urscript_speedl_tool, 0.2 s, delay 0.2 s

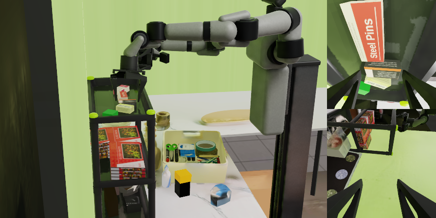R -103 573 2069, -26 11 -96, 2 -99 -12, 58. L -116 536 1516, -6 96 -28, 99 9 11, 69. Camera 1003, 0 35 94, 100 0 0

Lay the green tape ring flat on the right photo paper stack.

speedl(in_tool([0.000, 0.000, 0.000, 0.00, 0.00, 0.00]), a=5) # right
rq_move(88) # right
speedl(in_tool([-0.020, 0.003, -0.118, 0.01, -0.01, 0.03]), a=5) # left
rq_move(58) # left
